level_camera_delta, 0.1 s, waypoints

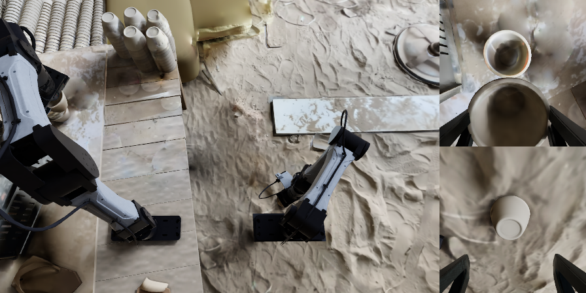R 319 1180 142, 4 100 -6, 87 0 50, 80. L -458 635 342, -32 94 13, 34 -1 94, 68. Camera 1294, 0 95 30, 100 0 0

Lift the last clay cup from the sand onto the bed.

R497500491498499500499 L500499498500499500498
